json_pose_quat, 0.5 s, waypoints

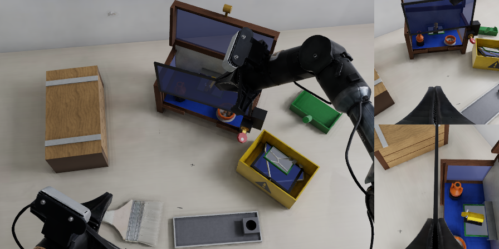R 442 -94 233, 31 64 -71, 89 -46 -3, 4. L 214 141 279, 71 -52 -47, -60 -80 -3, 0. Camera 4 33 950, 44 -6 -89, -13 -99 0
{"right": {"position": [0.442, -0.094, 0.233], "rotation": [0.210, -0.793, -0.475, -0.318], "gripper": 0.004}, "left": {"position": [0.214, 0.141, 0.279], "rotation": [0.151, 0.813, -0.276, 0.490], "gripper": 0.000}}

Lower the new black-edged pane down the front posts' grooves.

{"right": {"position": [0.450, -0.096, 0.240], "rotation": [0.204, -0.788, -0.463, -0.350], "gripper": 0.000}}
